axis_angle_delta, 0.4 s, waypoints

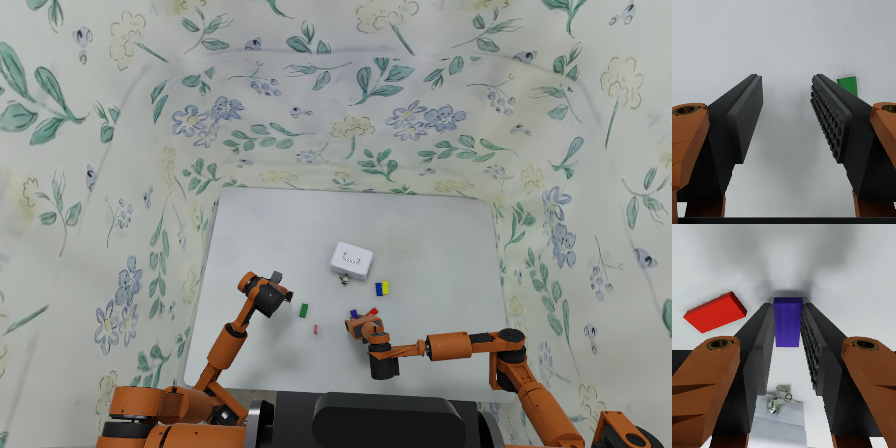R 360 10 25, 35 14 -93, -34 94 1, 17. L 413 243 83, 23 -10 -97, -30 -95 2, 33. Camera 38 51 1327, 45 3 -89, 6 -100 0

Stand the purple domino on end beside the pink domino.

right position: 0.2 1.4 4.9; rotation: 0.54 0.21 -0.81 31.4; gripper: 0.9
left rotation: -0.09 0.22 -0.97 0.1; gripper: 3.5
